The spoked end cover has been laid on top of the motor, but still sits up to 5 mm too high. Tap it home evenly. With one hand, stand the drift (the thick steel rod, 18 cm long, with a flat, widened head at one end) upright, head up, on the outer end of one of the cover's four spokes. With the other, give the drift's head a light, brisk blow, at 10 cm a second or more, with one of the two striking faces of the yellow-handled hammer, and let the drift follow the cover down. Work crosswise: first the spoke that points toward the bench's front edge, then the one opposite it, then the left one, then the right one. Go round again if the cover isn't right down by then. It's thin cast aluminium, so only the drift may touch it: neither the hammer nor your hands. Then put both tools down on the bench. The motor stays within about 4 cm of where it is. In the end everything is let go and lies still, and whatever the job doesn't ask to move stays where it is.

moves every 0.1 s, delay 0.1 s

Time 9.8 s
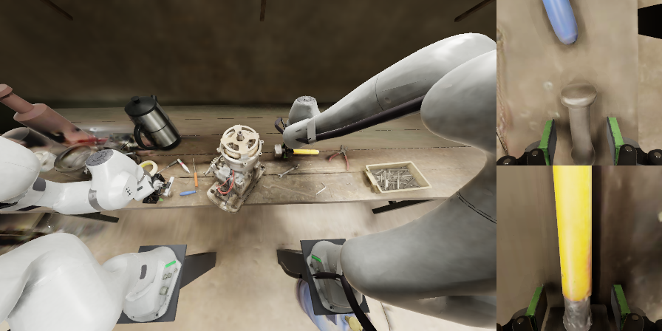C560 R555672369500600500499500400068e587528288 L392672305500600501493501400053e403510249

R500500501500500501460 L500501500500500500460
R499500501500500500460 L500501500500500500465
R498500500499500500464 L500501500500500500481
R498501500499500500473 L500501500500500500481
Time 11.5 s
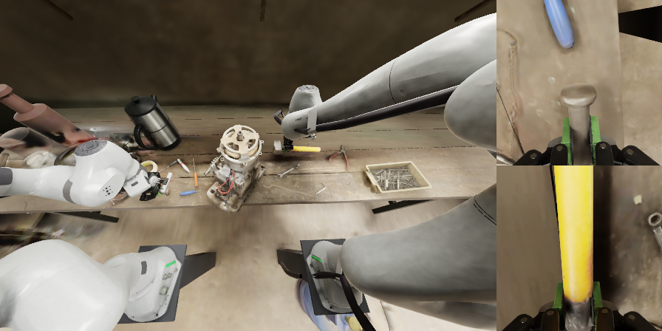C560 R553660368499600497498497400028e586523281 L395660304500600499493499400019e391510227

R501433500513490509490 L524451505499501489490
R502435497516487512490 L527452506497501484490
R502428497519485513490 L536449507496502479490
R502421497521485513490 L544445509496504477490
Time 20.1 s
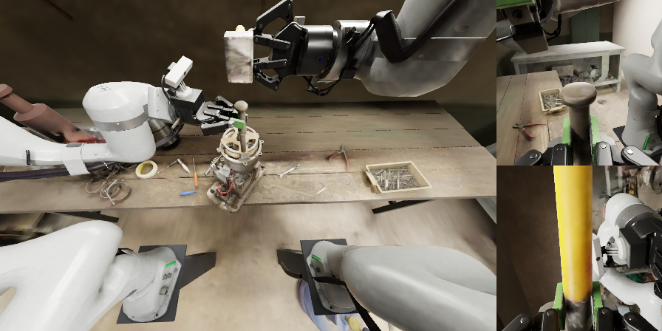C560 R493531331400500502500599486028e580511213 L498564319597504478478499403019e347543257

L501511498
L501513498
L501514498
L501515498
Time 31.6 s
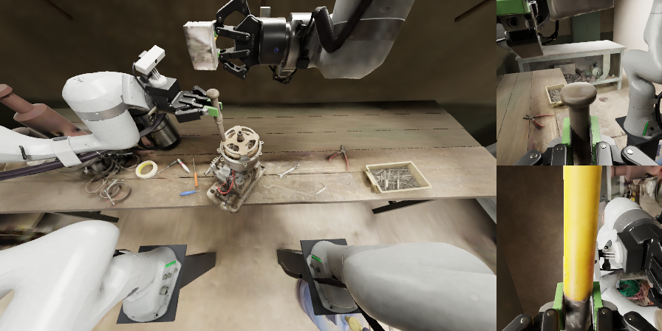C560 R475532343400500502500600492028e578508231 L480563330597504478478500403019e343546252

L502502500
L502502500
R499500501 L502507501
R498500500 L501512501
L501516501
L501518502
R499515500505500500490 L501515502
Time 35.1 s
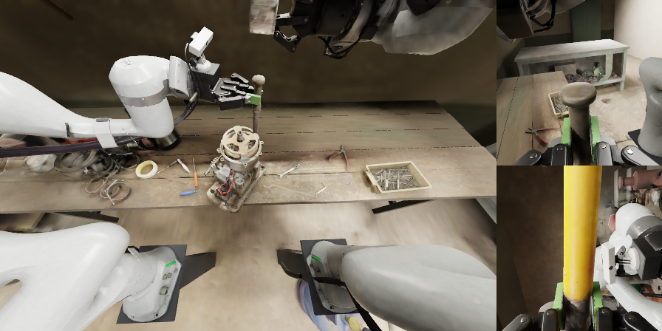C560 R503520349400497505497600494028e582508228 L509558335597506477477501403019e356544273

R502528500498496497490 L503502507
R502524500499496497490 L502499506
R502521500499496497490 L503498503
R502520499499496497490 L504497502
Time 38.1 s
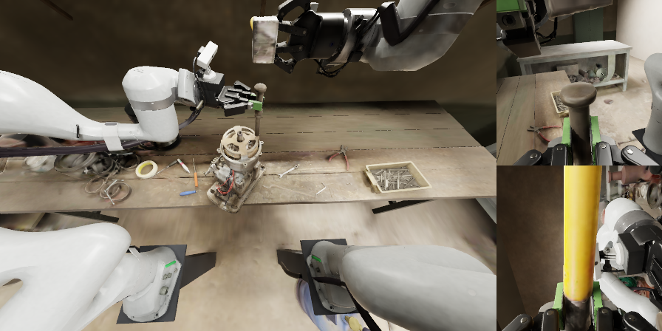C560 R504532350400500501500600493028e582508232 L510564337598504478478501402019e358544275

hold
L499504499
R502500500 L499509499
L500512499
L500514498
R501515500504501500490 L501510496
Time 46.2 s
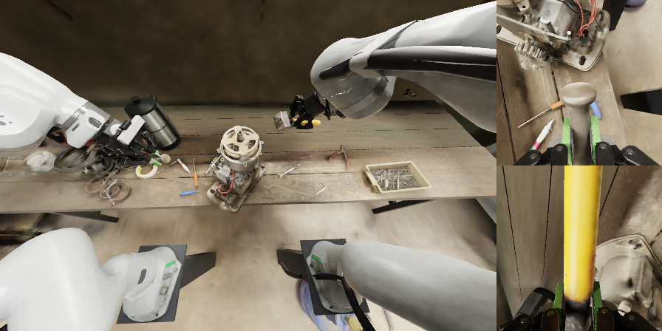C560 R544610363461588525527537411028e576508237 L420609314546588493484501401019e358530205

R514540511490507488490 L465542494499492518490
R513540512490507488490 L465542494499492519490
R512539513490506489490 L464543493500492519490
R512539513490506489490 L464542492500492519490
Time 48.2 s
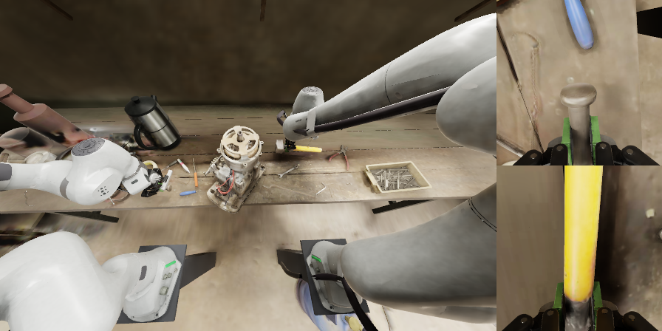C560 R556664370499600500501500400028e583524282 L395662309501600504490504401019e385511230

R500514499499494498490 L484520496496494503490
R499512498500495498490 L483517497497495503490
R499511497500495498490 L483515497497495503490
R498511497500495499490 L484515497498495503490
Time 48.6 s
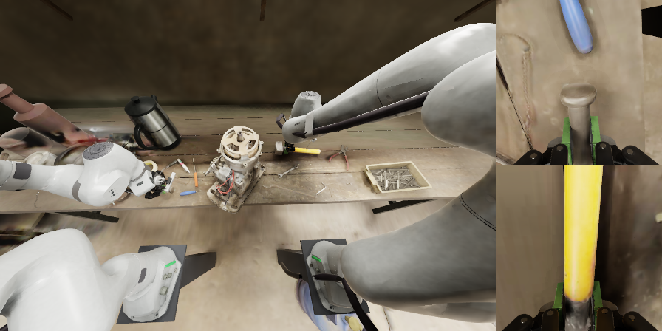C560 R556668370499600500501500400028e584526285 L395666309500600503490503401019e391510239

R499511496499494499490 L484516497498494503490
R499511496499494499490 L483515496498494503490
R499508496499494498490 L481513496498495504490
R499506497499494498490 L480509496498495505490
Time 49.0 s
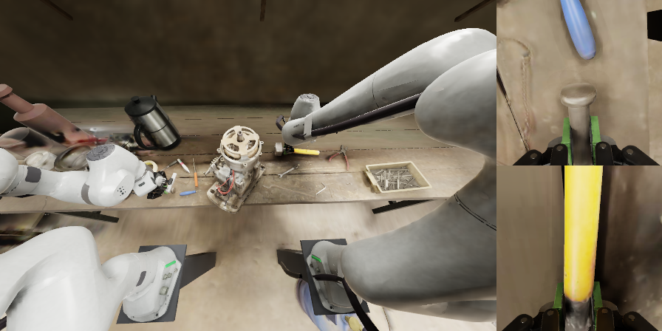C560 R556671370499600500501500400028e583527287 L396669309502600502490503401019e396510245

R499504496500495499490 L480506497498495505490
R499503496500495499490 L481504497498494504490
R499503496500495499490 L482503498499494503490
R499503495499494499490 L484503499499494503490
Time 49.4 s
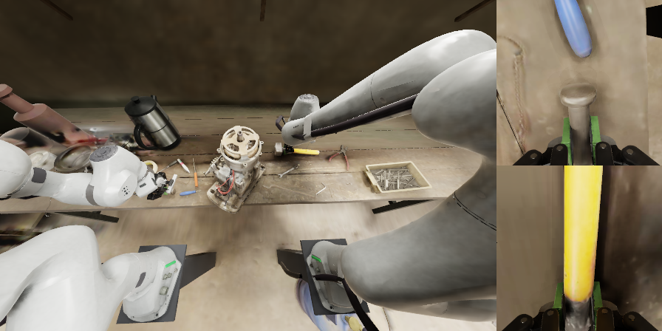C560 R556671371499600500501500400028e583527287 L395670308500600501490501401019e400510247

R499503495499495499490 L487502500499496503490
R499502495499496500490 L491501501
R498500496499497500490 L495500502
R499500496
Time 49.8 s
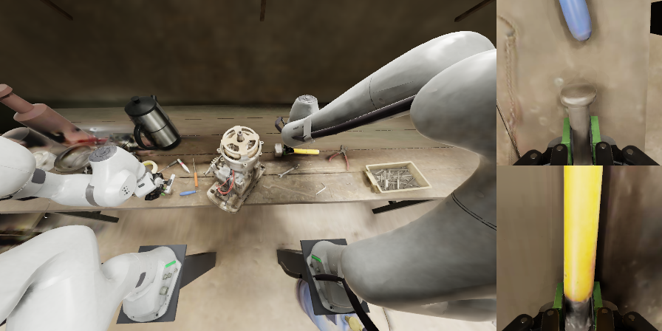C560 R556672370500600500504500400028e583528288 L391671308497600500494500400019e402510249

R499499497 L502499501
R501499497 L503500500
R502499497 L503500499
R502499497 L503500499
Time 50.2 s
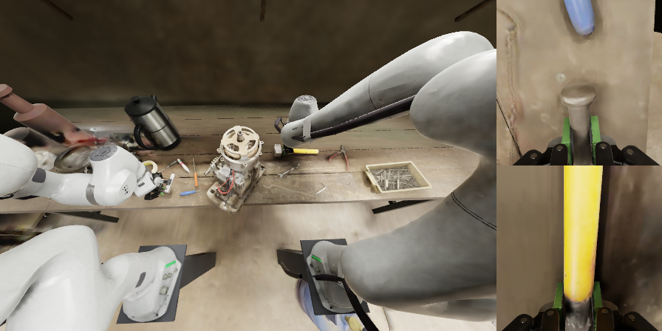C560 R555672370500600500506500400028e583528288 L390671308497600500494500400019e402511249

R502498497499500500539 L502499499500500499535
R502497498500501500539 L502498499500500499535
R501494499500501500539 L501495499500500499535
R501492498500501500530 L502492498500500499524
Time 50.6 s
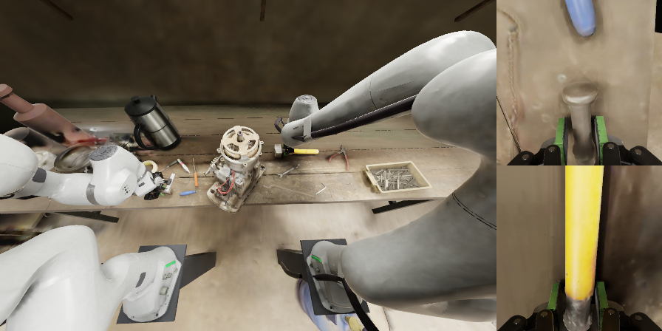C560 R556671370500600500506500400043e583527287 L390671308496600501494500400037e402510249

R501484495499501500518 L504479498500499498510
R500476492498501500506 L506466497500499497500
R500459491 L507445499501498496500
R500445490 L507429501502498495500
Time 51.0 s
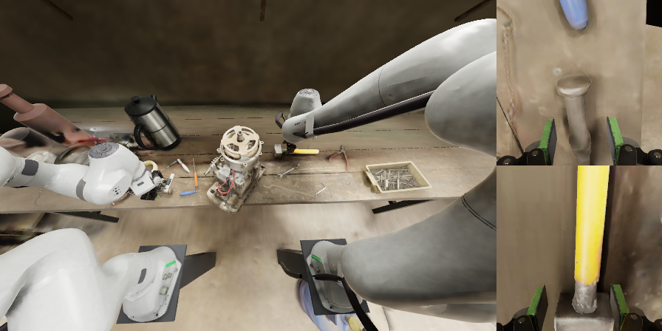C560 R556664372501600502506502400067e583524283 L389668307493600498493498400054e395511241

R500435490 L507418501503498495500
R499430490 L506414499504499496500
R499453491 L505437497504500497500
R498477493498501502500 L505464494503500498500
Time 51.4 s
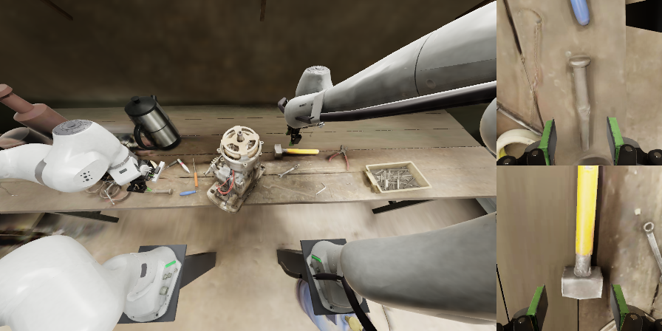C560 R556643371502600502506502400067e582517272 L390646309496600499494498400054e379515214

R497499495497501503500 L505487493
R497512496497501503500 L504500492
R496516496497501504500 L503505491
R496515497497501504500 L503505491
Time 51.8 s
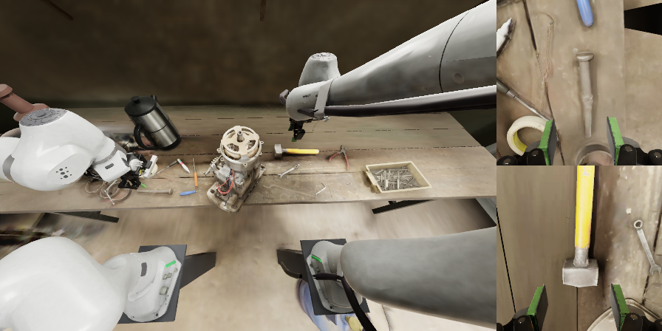C560 R557637370503600502507502400067e581515267 L390639310499600502495502400054e375520203

R496513499498501503500 L503504493
R498509501 L501502496
R498504503
R499500505
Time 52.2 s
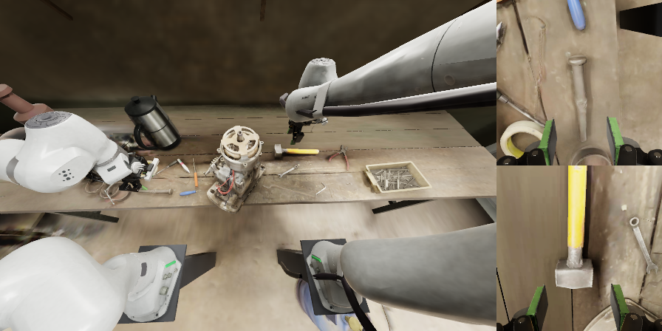C560 R556641368500600499506499400067e581515268 L391640308499600500494500400054e375520203

R500498504
R500497504
R500498503 L501499501
R500498502 L502499501
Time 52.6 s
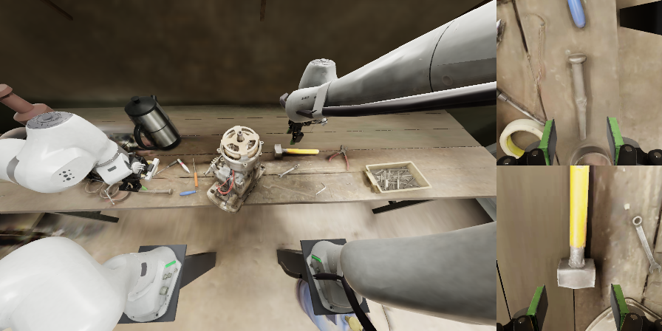C560 R556641369500600500505500400067e581516269 L391640308497600500494500400054e375520203

hold
hold
hold
hold
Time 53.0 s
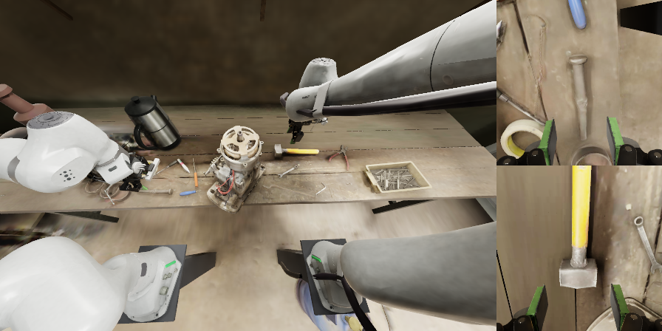C560 R556640370500600500505500400067e581516269 L391640308497600500494500400054e375520203

hold
hold
hold
hold
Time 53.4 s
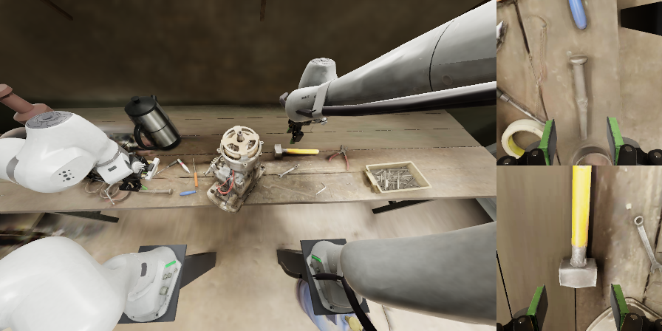C560 R556641370500600500506500400067e581516269 L391640308498600501494500400054e374520203

hold
hold
hold
hold
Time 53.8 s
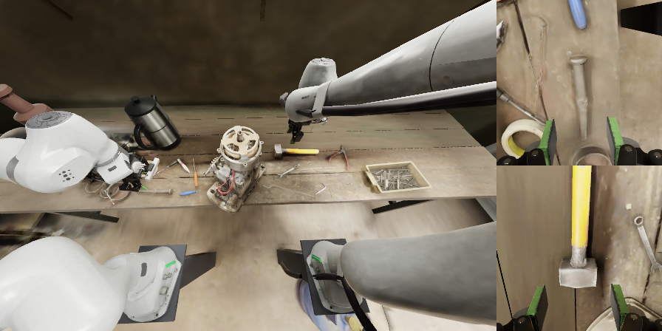C560 R556641370500600500506500400067e581516269 L391640308498600500494500400054e374520203

hold
hold
hold
hold
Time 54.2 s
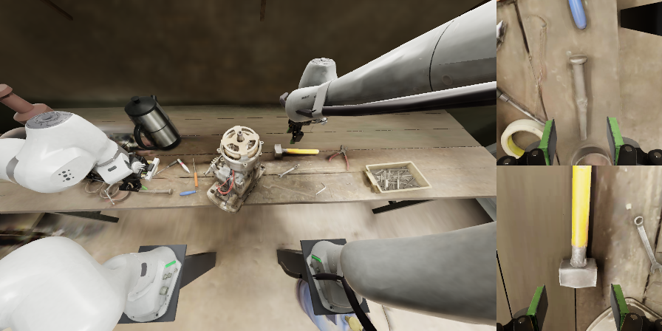C560 R556641370500600500506500400067e581516269 L391640308498600500494500400054e374520203

hold
hold
hold
hold
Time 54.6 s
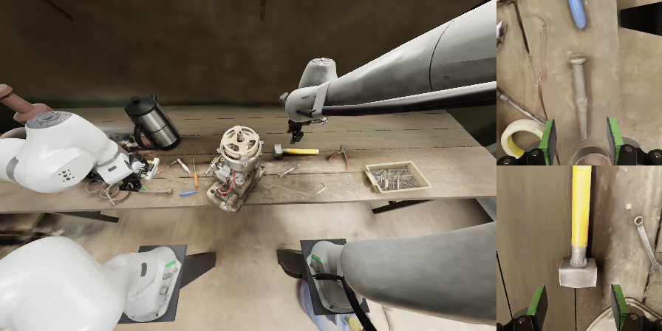C560 R556641370500600500506500400067e581516269 L391640308498600500494500400054e374520203

done
